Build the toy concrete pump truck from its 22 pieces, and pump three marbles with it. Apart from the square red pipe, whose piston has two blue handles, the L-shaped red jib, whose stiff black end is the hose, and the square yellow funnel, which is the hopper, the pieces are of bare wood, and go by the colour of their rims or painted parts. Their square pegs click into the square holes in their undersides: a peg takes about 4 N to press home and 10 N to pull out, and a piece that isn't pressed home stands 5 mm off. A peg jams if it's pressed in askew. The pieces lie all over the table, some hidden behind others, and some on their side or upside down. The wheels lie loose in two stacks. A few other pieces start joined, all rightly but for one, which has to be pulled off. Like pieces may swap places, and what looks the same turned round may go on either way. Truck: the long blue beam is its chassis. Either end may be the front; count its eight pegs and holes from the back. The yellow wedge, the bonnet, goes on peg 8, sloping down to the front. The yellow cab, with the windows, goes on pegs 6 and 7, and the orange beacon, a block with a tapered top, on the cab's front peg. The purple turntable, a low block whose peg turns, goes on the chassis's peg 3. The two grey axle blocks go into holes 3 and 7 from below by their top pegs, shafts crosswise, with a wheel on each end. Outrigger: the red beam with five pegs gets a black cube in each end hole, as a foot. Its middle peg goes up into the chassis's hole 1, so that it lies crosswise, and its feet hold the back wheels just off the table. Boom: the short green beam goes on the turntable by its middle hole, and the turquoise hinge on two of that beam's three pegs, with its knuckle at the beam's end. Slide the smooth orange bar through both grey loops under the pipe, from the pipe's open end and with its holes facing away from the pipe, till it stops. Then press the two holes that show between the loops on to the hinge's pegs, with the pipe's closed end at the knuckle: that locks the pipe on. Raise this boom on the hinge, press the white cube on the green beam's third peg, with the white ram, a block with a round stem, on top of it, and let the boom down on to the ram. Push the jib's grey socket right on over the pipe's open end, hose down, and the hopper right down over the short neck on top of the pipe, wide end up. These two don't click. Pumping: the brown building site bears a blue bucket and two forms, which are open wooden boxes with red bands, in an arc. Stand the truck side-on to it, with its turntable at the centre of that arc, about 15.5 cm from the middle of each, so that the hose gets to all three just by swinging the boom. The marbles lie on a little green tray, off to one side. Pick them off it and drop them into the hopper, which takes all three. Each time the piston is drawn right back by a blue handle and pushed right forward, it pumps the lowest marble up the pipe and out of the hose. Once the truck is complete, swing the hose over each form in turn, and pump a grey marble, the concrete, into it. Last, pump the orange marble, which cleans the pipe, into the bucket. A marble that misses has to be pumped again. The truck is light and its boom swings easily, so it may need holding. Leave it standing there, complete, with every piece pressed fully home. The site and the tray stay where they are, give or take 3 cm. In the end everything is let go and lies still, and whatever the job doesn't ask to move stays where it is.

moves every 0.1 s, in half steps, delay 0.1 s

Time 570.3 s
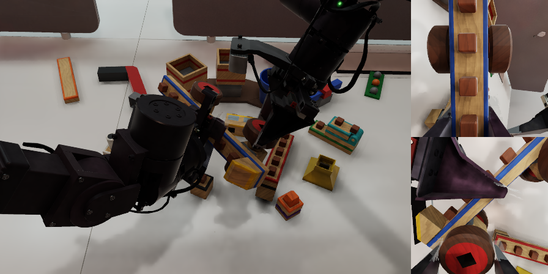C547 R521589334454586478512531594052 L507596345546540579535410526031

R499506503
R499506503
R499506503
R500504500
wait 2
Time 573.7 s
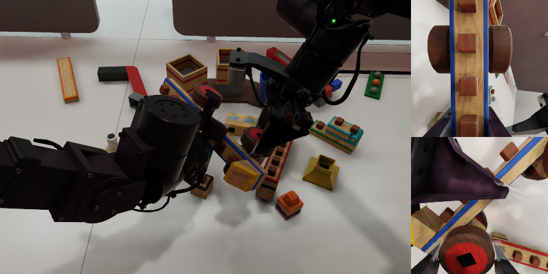C547 R521594335454586478513531594052 L507599346544544578538412528031

L508478506506500492490
L508480504506500492490
L508482504504500492490
R499502496 L508482504504500492490
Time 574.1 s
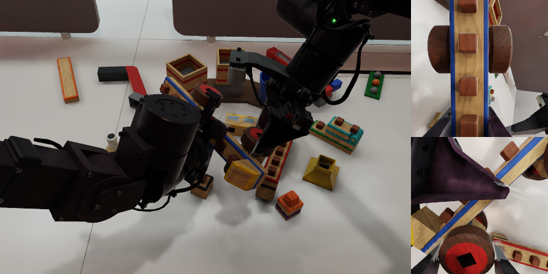C547 R521594335453586478513531594052 L508599346545543579538411527031

R499502496 L505484503502500493490
R499502496 L505486503503500495490
R499502496 L505490503
R499504496 L503492501
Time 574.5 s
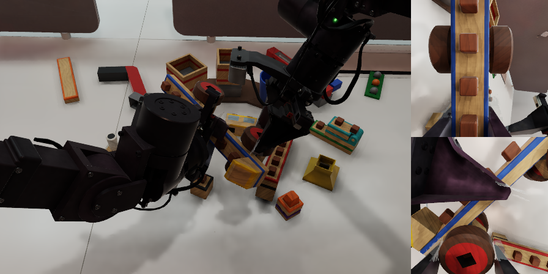C547 R521594335453585478513531594052 L508598346545542579537411526031

R499504496 L503492501
R499502498 L499494496
R499500498 L493494492
R500500500 L488496487
R503502501 L484500484
R506506505503500495518 L489506487
